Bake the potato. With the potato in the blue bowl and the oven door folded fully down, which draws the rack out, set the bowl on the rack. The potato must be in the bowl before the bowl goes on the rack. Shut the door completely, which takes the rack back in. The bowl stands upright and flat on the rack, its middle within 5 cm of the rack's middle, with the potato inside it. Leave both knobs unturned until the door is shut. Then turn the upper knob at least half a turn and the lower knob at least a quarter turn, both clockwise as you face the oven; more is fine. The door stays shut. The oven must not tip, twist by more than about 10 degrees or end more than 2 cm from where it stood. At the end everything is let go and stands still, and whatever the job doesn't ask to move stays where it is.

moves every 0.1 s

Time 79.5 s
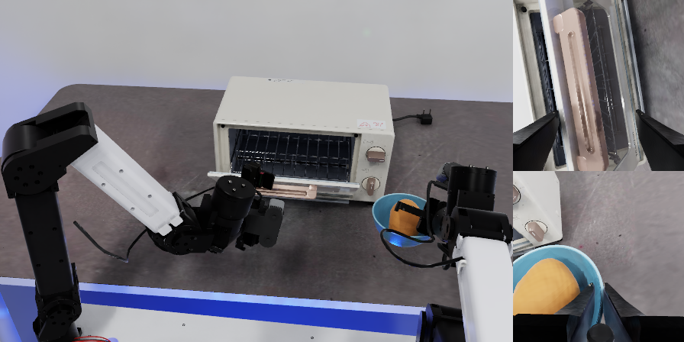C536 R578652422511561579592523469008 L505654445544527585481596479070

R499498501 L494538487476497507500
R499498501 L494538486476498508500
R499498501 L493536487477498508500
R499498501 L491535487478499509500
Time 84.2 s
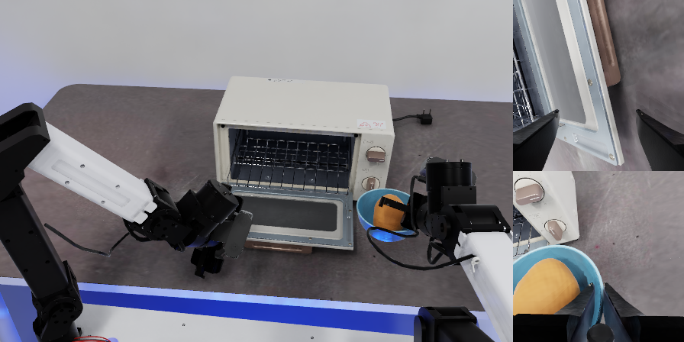C536 R570651426508561579594523473008 L487672438534565568469576443070

R472496517500504500492
R473496517501505501492
R472496517501504500492
R472496517500504500492
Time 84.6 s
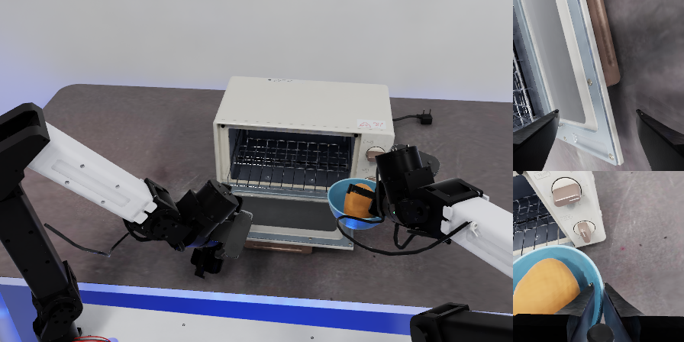C536 R559649431508561579593523473008 L487672438534565568469576443070

R471496517500503500492
R471497517501503500492
R471497517501503500492
R471497517501503499492
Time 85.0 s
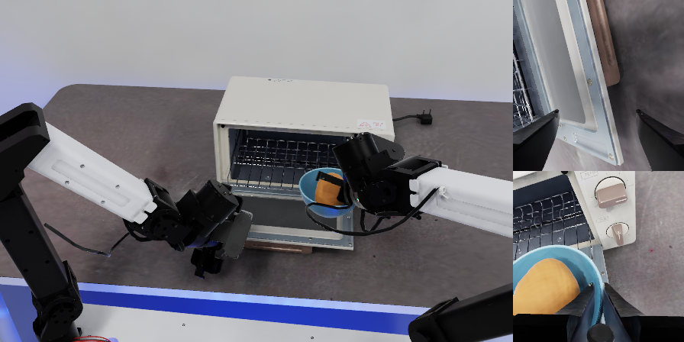C536 R545648439507562578593524472008 L487672437534565568469576443070

R472496518500503499492
R472497519
R475498522
R478499525
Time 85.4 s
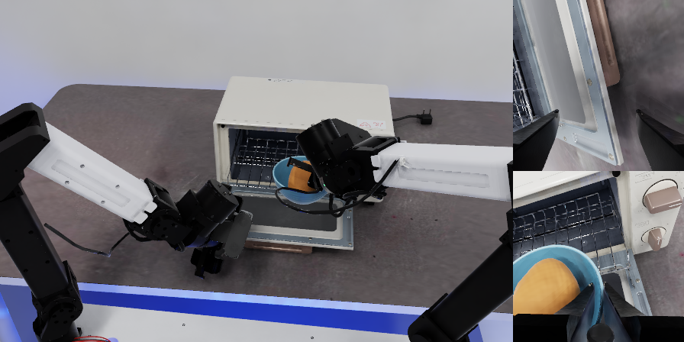C536 R533646447508562578593525471008 L487672437534565568469576443070

R484500530
R489500533
R496501535
R499502532
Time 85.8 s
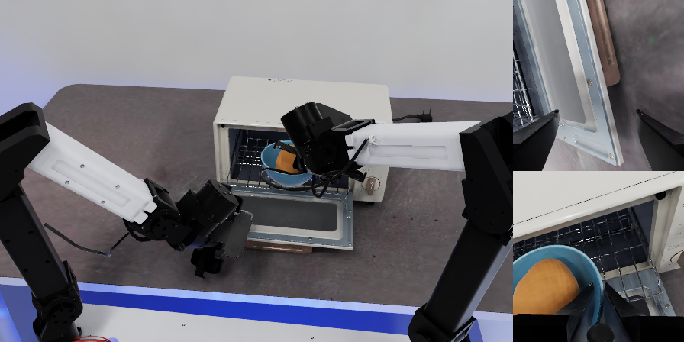C536 R529646459509562578592525469008 L487672437534565568469576443070

R502503523
R502504518
R502505516
R502503516
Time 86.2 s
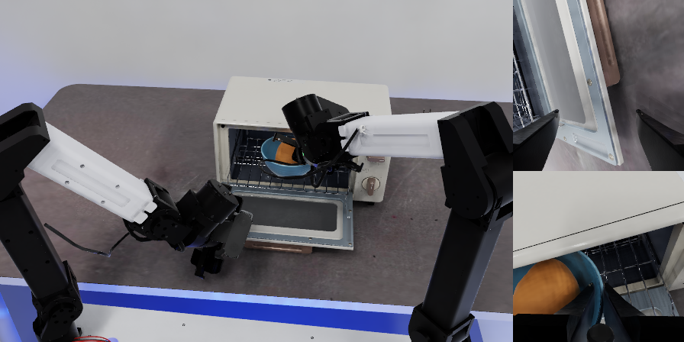C536 R529647466509562578592524470008 L487672437534565568469576443070

R502503513
R502504510
R502503506
R502506503
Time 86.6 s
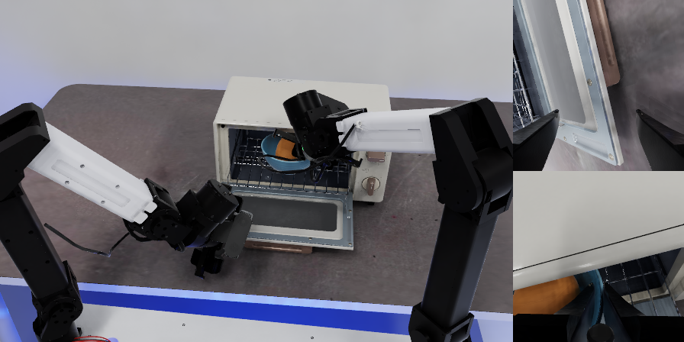C536 R529647470509562578592524470008 L487672437534565568469576443070

R502508503
R502511503
R502512503
R502509502
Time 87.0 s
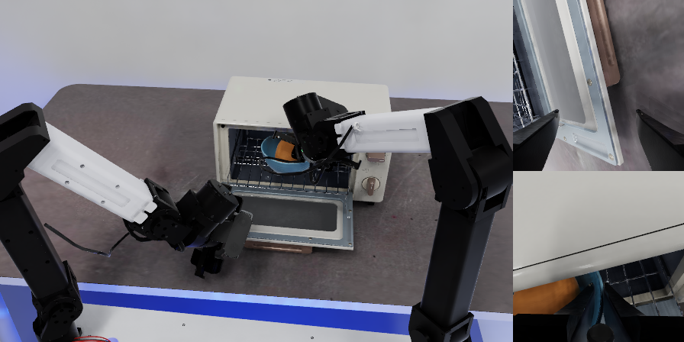C536 R529649471509562578592524470008 L487672437534565568469576443070

R502506501
R502505500
R502505499
R502505499
R503505499
R502504499
R502505499
R502504499
R502504499
R502505499
R502504499
R502504499
R502504499
R502504499
R502504499
